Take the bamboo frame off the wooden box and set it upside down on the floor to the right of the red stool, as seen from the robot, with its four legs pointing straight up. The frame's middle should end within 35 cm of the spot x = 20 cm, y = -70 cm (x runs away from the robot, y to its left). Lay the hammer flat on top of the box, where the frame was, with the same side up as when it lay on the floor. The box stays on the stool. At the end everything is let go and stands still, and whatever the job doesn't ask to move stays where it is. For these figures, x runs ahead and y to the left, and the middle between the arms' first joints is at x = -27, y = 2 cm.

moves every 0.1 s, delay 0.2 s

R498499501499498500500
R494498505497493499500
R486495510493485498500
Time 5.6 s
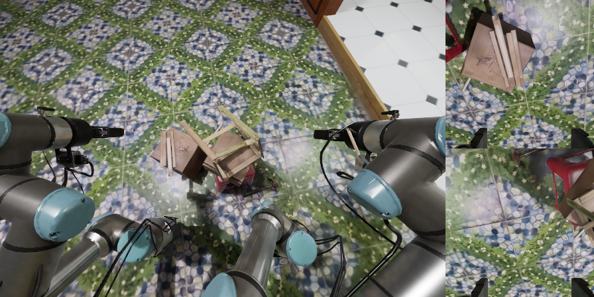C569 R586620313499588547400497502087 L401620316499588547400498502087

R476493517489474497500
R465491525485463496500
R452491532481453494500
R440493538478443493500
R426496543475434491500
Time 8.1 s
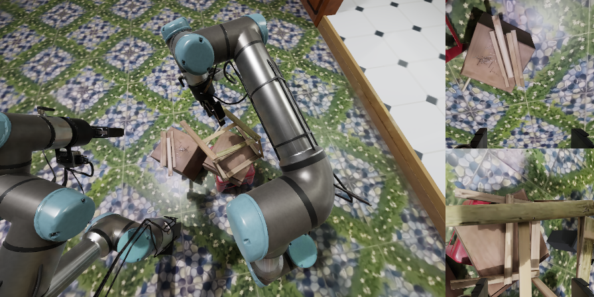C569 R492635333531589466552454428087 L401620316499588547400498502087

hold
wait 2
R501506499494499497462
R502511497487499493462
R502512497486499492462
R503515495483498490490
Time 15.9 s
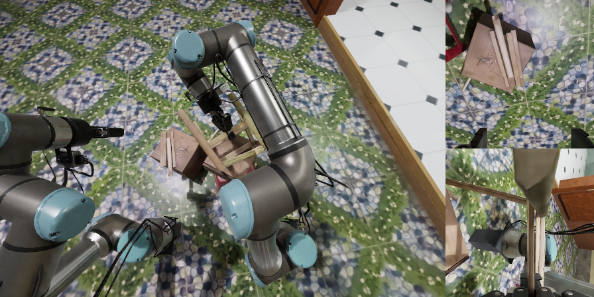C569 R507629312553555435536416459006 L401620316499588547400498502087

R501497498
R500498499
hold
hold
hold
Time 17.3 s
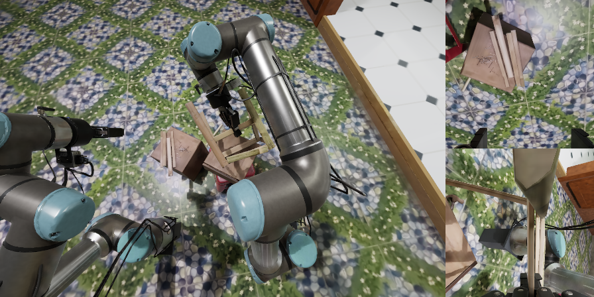C569 R516629318540566436528425440006 L401620316499588547400498502087

R584498541536549502493
R568497531528539501493
R547498520519526501493
R529499511511516500493
R515500506506508500493
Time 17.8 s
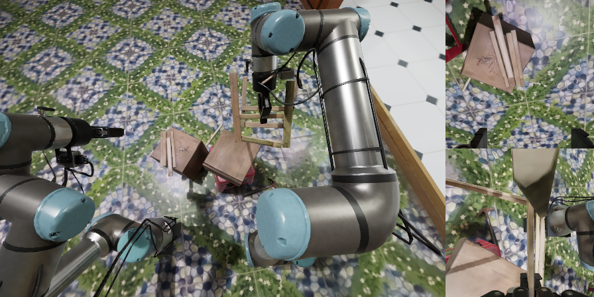C569 R537628330511586450496450413006 L401620316499588547400498502087

R507500503503504500493
R504500501
hold
hold
hold
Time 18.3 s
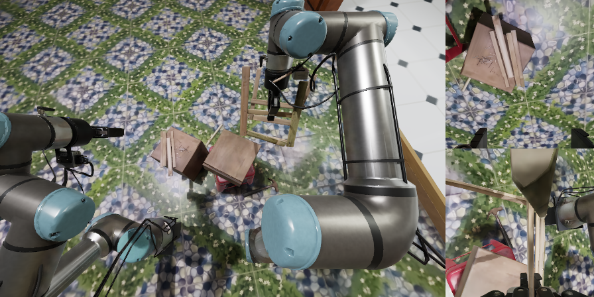C569 R543628332506590456487457411006 L401620316499588547400498502087

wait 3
R501502502
R505509508500501499493
R512519517501504499493
R522533529503506498493
R533547539504509497493
R544561548506512495493
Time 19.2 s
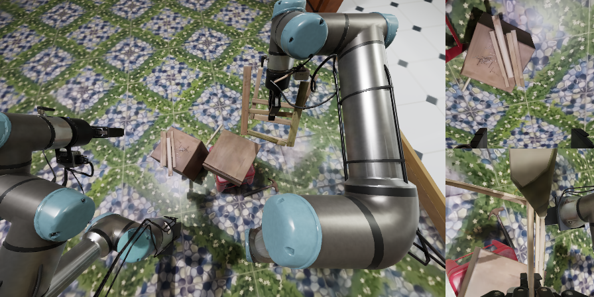C569 R544630333506590457486458411006 L401620316499588547400498502087

R556574555507515494493
R567586558508517493493
R578596559509520492493
R563577544507516494493
R571583541508517493493
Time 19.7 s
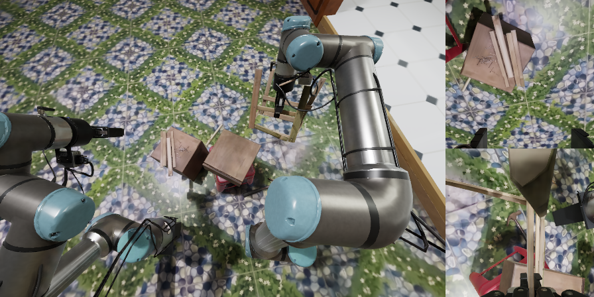C569 R557648348505592462472465411006 L401620316499588547400498502087

R579590536508519493493
R564573527507515494493
R575584525508517493493
R584593519508520492493
R569575513507516493493
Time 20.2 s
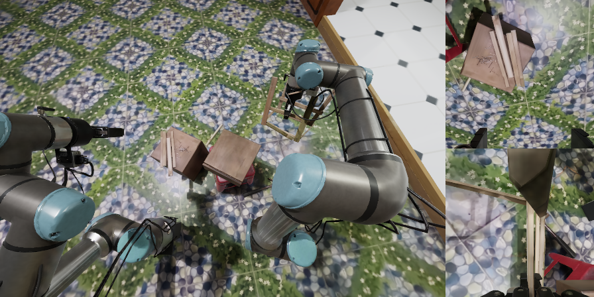C569 R581675362505595470453476415006 L401620316499588547400498502087

R579585508508519492493
R585591500508521491493
R569574497507517493493
R576581490507519492493
R580585481508521491493
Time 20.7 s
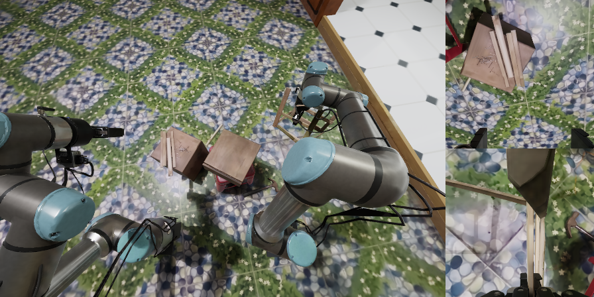C569 R602698365507597476437486424006 L401620316499588547400498502087

R586592471508523490493
R568573474507519492493
R567573467507519492493
R564570461507520491493
R565571454507521491493
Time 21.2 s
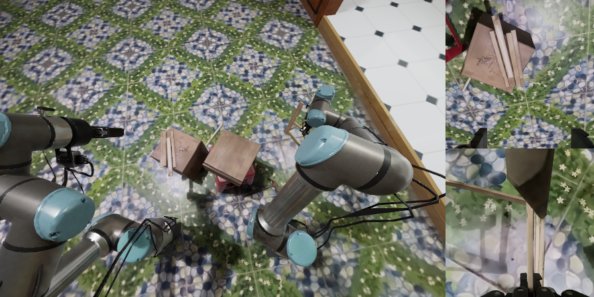C569 R625722360511598482422498438006 L401620316499588547400498502087

R563570448507522490493
R557564445507521490493
R550557445506520491493
R541548448505518492493
R533539454504515493493
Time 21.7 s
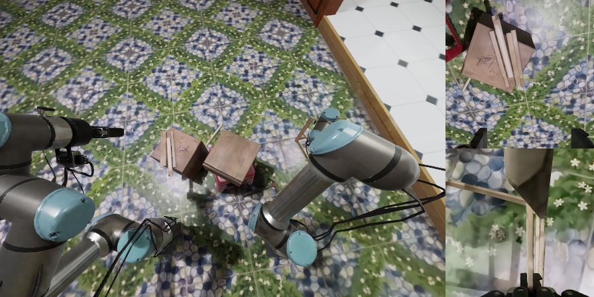C569 R644742348517598486411510456006 L401620316499588547400498502087

R525530462503512494493
R517522472503509496493
R511514482502506497493
R506509490501503499493
R503505495
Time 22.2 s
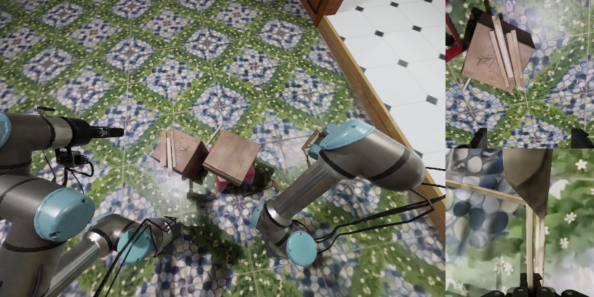C569 R654753335522597488406518471006 L401620316499588547400498502087

R501503497
R500502498
R500502499
hold
hold
hold
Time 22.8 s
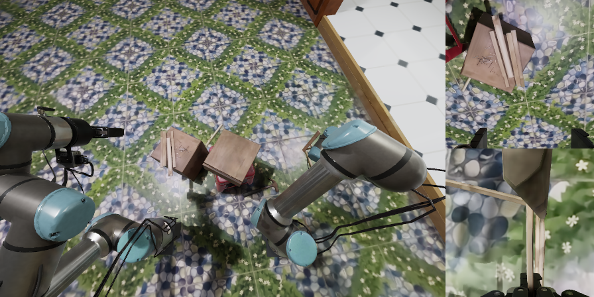C569 R655755333523597488406519473006 L401620316499588547400498502087

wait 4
R500501501
R500503501
R500505500
R500506500
R500506500
R500506500
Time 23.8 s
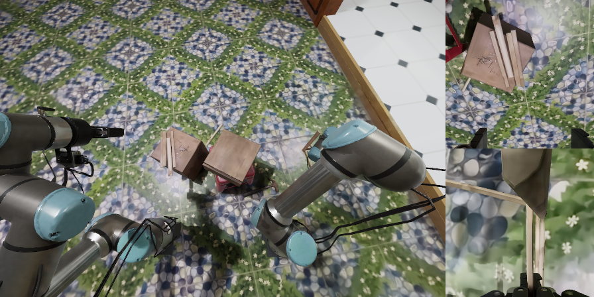C569 R655756333522597488406518472006 L401620316499588547400498502087

R500506500
R500506500
R500505500
R500505500
R500504500
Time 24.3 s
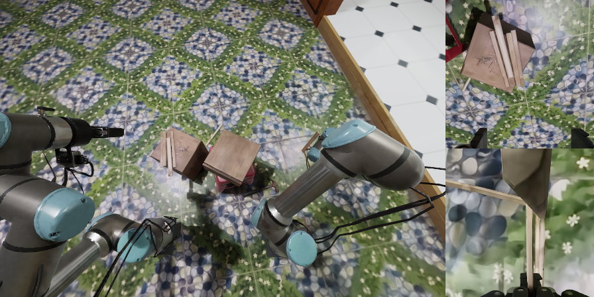C569 R655758333522597488406518472006 L401620316499588547400498502087

R500504500
R500504500
R500504500
R500504500
R500504500
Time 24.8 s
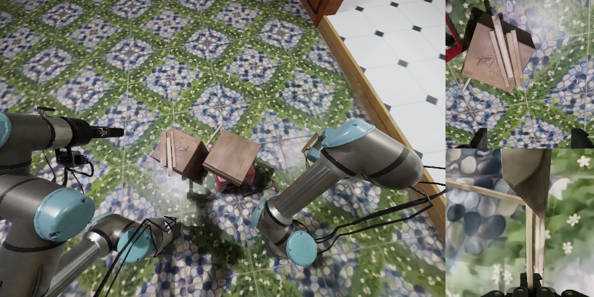C569 R655759333522597488406518472006 L401620316499588547400498502087

R500504500
R500504500
R500503500
hold
hold
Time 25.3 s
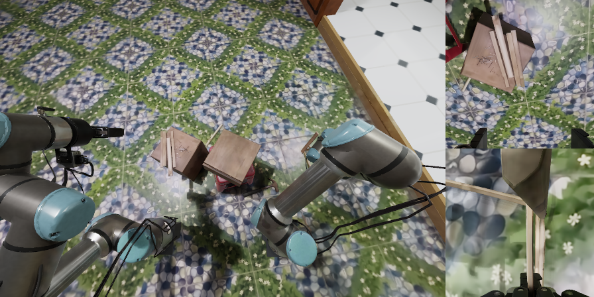C569 R655760333522597488406518472006 L401620316499588547400498502087

hold
R500500500500500500538
R500499500500500500538
R500498500500500500538
R499497501500500500538
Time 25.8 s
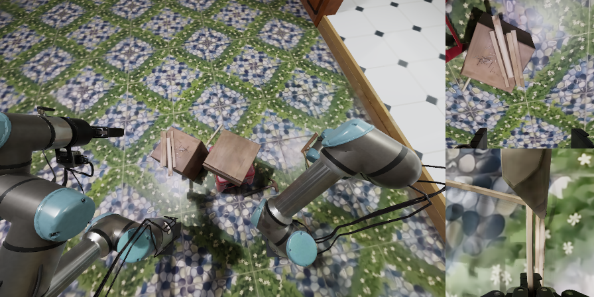C569 R655760333522597488406518472006 L401620316499588547400498502087

R499497500500500500525
R499496501500500500510
R498491501
R496486502
R495481502
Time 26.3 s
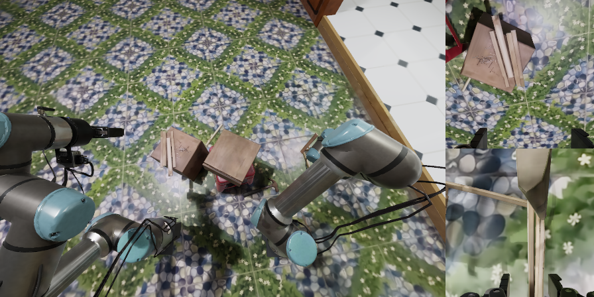C569 R655760333522597488406519473044 L401620316499588547400498502087

R494478502
R493477503
R493476503
R493475503
R493476502
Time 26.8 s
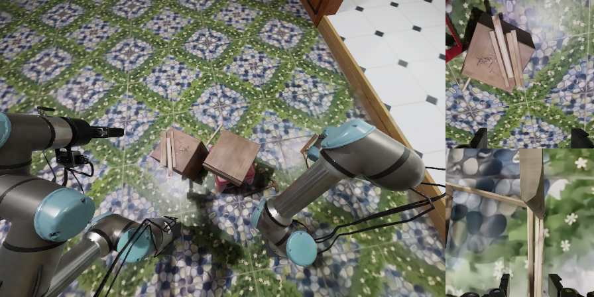C569 R654754334523597488406519473044 L401620316499588547400498502087

R493476502
R493476502
R493476502
R492476502
R492476502
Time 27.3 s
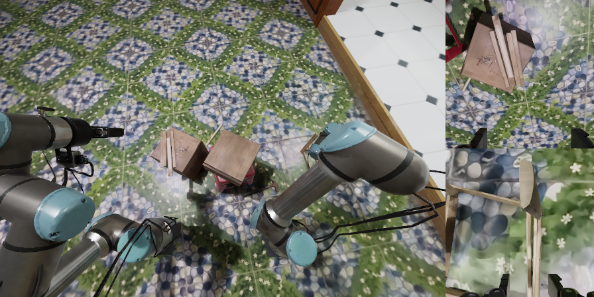C569 R652747335523597488406519473044 L401620316499588547400498502087

R492475503
R492475503
R493477503
R495482502
R497488501
